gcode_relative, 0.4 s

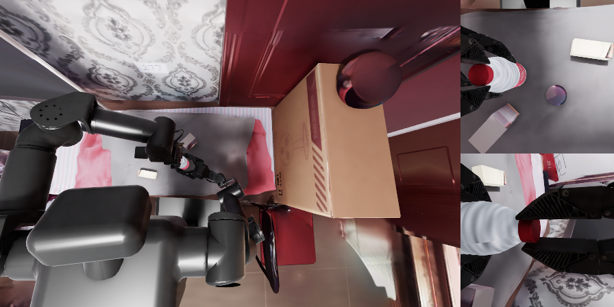R 267 -4 134, 38 89 -26, 92 -39 0, 61. L 263 -19 216, -1 -1 -100, 100 0 -1, 29. Camera 146 -196 1165, 16 -8 -98, 2 -100 8

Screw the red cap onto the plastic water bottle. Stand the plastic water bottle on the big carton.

T1 G91 G1 X-0.2 Y0.0 Z0.6 A0.0 B0.0 C0.0 S22.4
T2 G91 G1 X-0.2 Y0.3 Z4.5 A-0.2 B0.1 C-26.6 S0.0
